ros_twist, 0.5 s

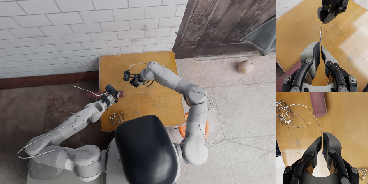R 484 23 171, -3 57 -82, 96 -21 -18, 1. L 411 120 230, 61 -64 -47, -72 -69 0, 1. Camera 55 3 1327, 30 -2 -95, -9 -100 -1

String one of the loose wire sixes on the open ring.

right_twist: {linear: {x: -0.012, y: -0.010, z: -0.039}, angular: {x: -0.01, y: 0.00, z: 0.00}}
right_gripper: {position: 0.016}
left_twist: {linear: {x: 0.000, y: 0.000, z: 0.000}, angular: {x: 0.00, y: 0.00, z: 0.00}}
left_gripper: {position: 0.000}
